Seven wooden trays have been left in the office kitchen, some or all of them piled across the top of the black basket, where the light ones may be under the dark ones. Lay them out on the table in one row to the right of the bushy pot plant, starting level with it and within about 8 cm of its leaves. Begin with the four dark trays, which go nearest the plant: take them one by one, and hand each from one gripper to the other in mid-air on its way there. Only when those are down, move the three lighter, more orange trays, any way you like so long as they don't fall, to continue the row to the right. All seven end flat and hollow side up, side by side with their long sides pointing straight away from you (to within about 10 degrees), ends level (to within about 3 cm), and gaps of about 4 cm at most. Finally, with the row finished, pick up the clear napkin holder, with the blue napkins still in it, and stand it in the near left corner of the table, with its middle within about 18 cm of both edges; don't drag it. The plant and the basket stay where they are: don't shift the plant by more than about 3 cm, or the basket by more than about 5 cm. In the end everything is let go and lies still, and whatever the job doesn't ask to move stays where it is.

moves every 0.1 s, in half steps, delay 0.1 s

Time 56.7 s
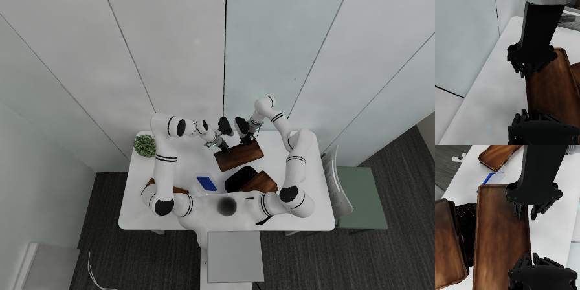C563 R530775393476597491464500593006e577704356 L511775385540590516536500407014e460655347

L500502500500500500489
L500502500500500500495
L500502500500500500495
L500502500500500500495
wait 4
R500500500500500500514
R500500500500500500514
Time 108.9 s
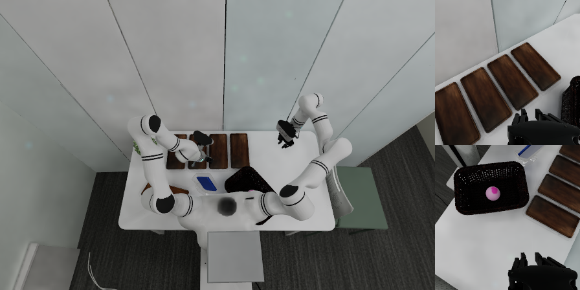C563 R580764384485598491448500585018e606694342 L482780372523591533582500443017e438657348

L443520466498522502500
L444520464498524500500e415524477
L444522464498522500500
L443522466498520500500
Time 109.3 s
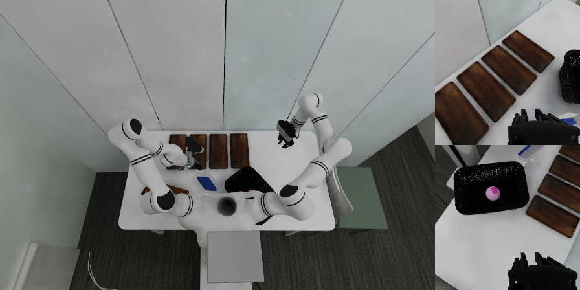C563 R580764384485598491448500585018e606694342 L471784365528592528570500428017e422661344

L440522462498524502500
L443520466498522502500
L445520467498522500500e443516458
L442522464500524500500e443516456
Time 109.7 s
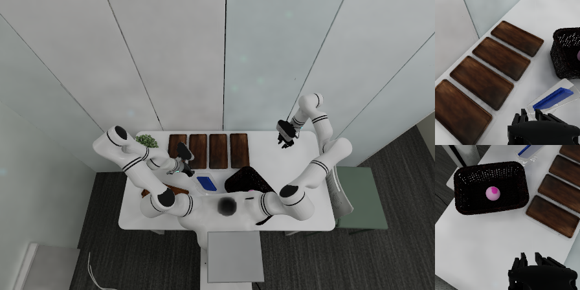C563 R580764384485598491448500585018e606694342 L460788358532592521554500416017e410663338

L440522464498516502500
L442522462498522502500
L442522462498524502500
L444522462498522502500
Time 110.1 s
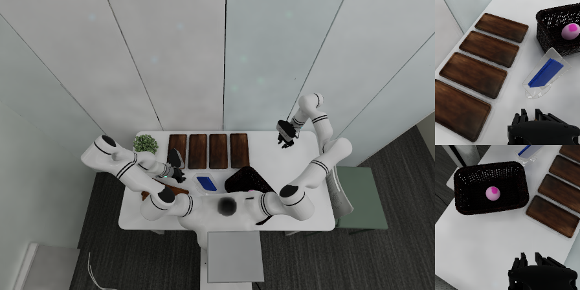C563 R580764384485598491448500585018e606694342 L449793351535593515538501408017e401666330

L446520463498522502500
L443522460498522502500
L444522462498522500500
L445522460498522500500
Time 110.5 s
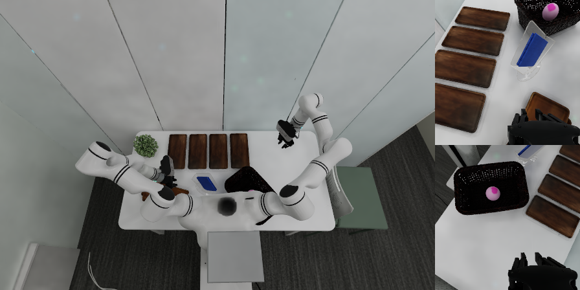C563 R580764384485598491448500585018e606694342 L437797343536593508520501402017e397668326

L445522459498522502500
L449520459498522502500
L449520461498524502500
L445522459498524502500
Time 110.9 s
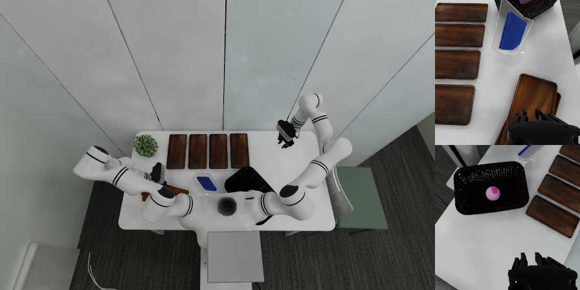C563 R580764384485598491448500585018e606694342 L426801336535594501502501400017e395671324

L450520462498522500500
L456520463498520500500
L463518468498518502500
L469516471498514502500e504516513
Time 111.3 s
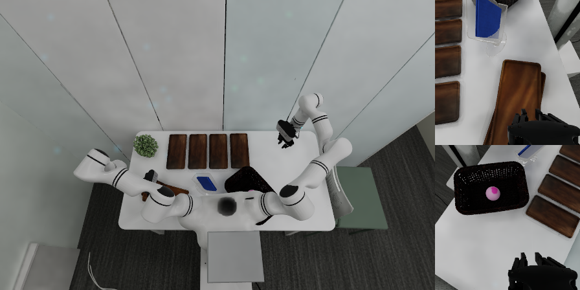C563 R580764384485598491448500585018e606694342 L415805329534594495485500401017e393675323

L475512481500512500500
L487508491500506498500
L490510490500504500500
L490512490500504500500e507514518
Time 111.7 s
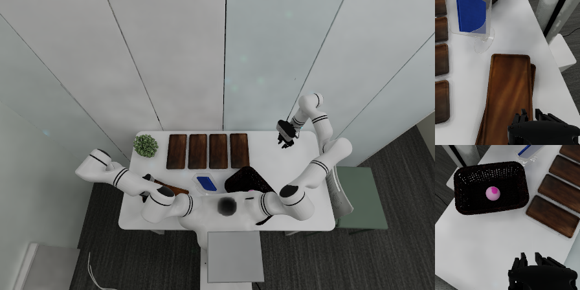C563 R580764384485598491448500585018e606694342 L411808325533594492477500403017e393678324

L491512494500504500500e510514522
L497510504
L498508498500504498500
L493508493
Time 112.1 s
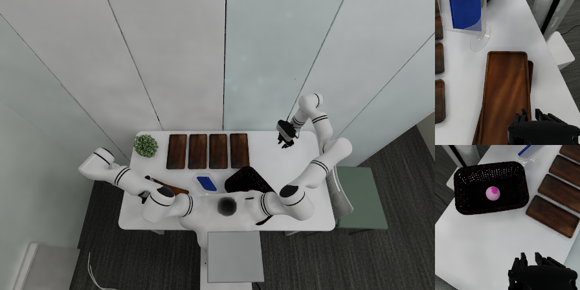C563 R580764384485598491448500585018e606694342 L409810324533594492474500403017e394680327

L495508493498504500500e507512516
L495506495e511510518
L503504505
hold
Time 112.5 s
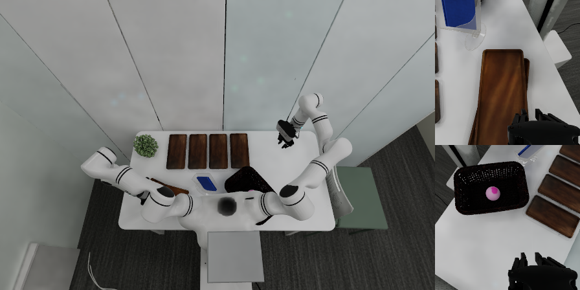C563 R580764384485598491448500585018e606694342 L408811323533594490472500404017e395682329

hold
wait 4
R477500491498508502500 L500516500
R456500483498516502500 L500532500
R440500476497518504500 L503530496500498500500
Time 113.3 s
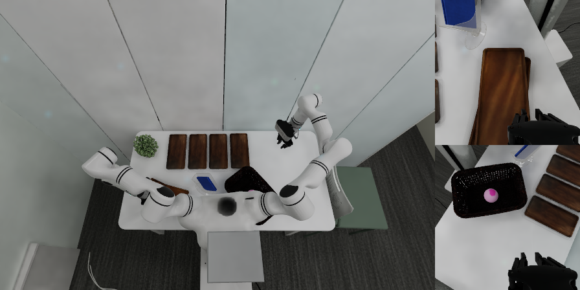C563 R577763384485598492453500588018e606694342 L407813324533594490472500404017e395684329

R436500475497520505500 L503524496
R443500479499516506500 L500518498
R441500478499518506500 L500510500500500500493
R436500475499522506500 L500504500500500500493
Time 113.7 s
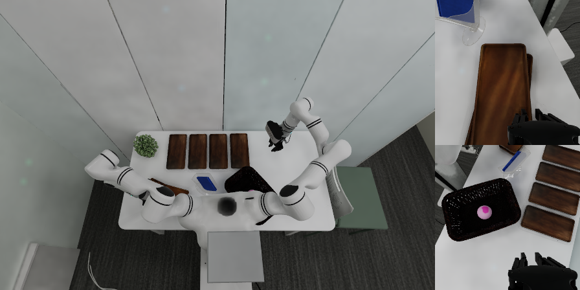C563 R565763379481598493467500594018e606696342 L408818323533594490473500404016e395688329

R430498474499520506500 L502504500500500500495
R432498474499520506500 L502504500500498500489
R429498476499520506500 L500502500500498500490
R430498474499520506500 L498500500500500500495
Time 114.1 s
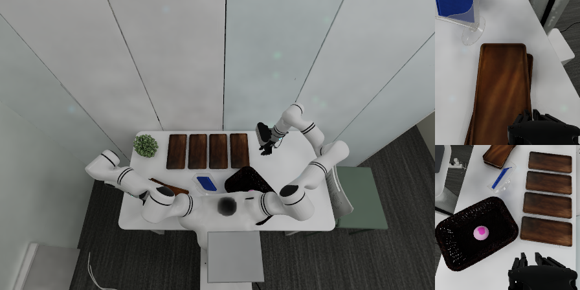C563 R551763374476597496484500599018e605699342 L408818323533594490473500404006e395689329

R430498474501518504500 L498500502500500500495
R432498474501520504500 L500500500500500500495
R431498476501520506500e470522517
R431500476501520506500e466524520 L500496500
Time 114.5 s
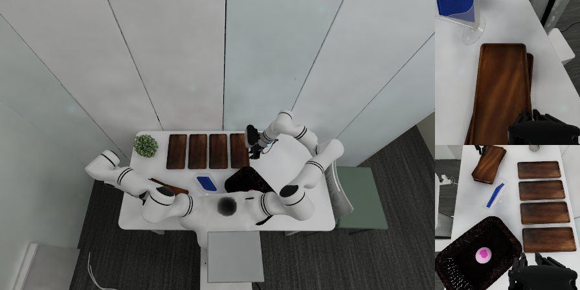C563 R537762369472596500502500600018e601701345 L408818323533594490473500404006e395689329

R430500474501520504500 L500492500
R429498476501518504500 L500488500
R427498475503518505500 L500470500
R429498476503520505500 L500454500e509456508
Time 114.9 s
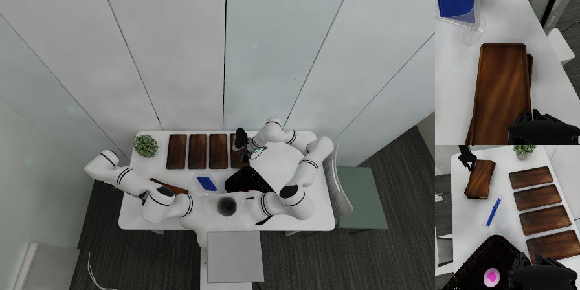C563 R523762364470595505520501598018e594704349 L408816323533594490473499404006e395687329

R443498479503514505500 L499458506e509460508
R460506486501508504500 L504450511
R469514490502506502500 L503434505
R473514491502506502500 L499428504
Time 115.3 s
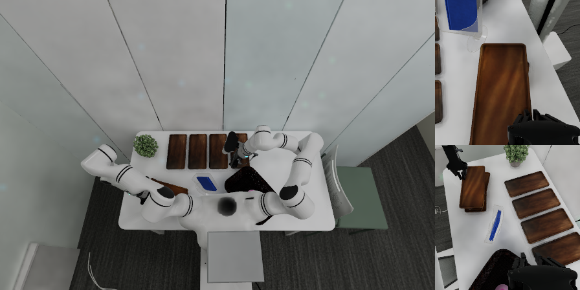C563 R513763360468594510531500595018e587706353 L408807322533594490473499404006e397678329

R483506493 L500428510
R495502497 L502426509
L502426509
L503450507e522458500
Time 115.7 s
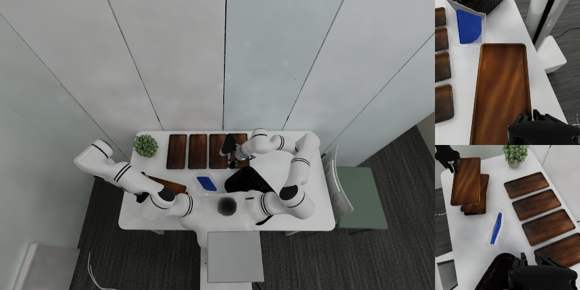C563 R510764359468594511532500595018e584707353 L408792322532594490473499404006e400665327

L519456516e531462508
L540446526
L545438531
L523462519
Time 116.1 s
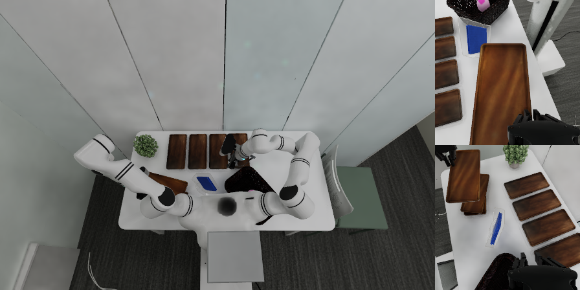C563 R510764359468594511532500595018e584707353 L412781325532594490474498403006e406655327

L538478524e533478517
L554480527e546478527
L569478542502504498495
L540486524
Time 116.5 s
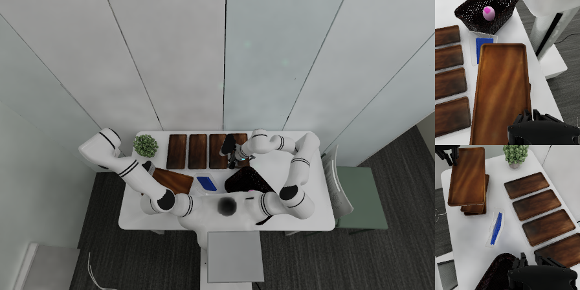C563 R510764359467594511532500595018e584707353 L420776329533594490474499404006e412650329

L542494523
L553496529
L569494534500504498495
L542496523e535496521
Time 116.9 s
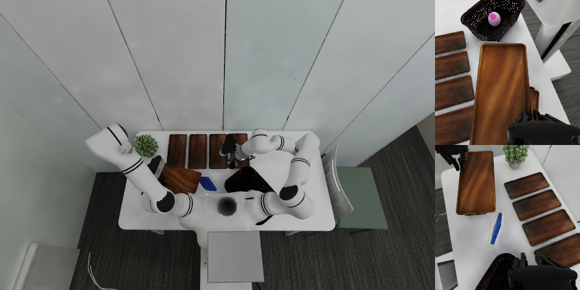C563 R510764359467594511532500595018e584707353 L431775335533594490473500404006e419647331

L543496521e537496520
L558496526
L569496532500504498495
L541498520
